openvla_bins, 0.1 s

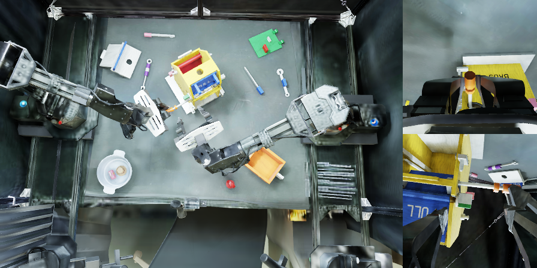R -37 -66 940, -28 -66 69, -89 46 8, 62. L -112 -79 981, 40 -9 91, -50 -86 13, 14. Camera 1064, 1 -19 -98

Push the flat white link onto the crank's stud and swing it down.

128 128 128 128 128 128 253 130 127 128 128 128 128 0
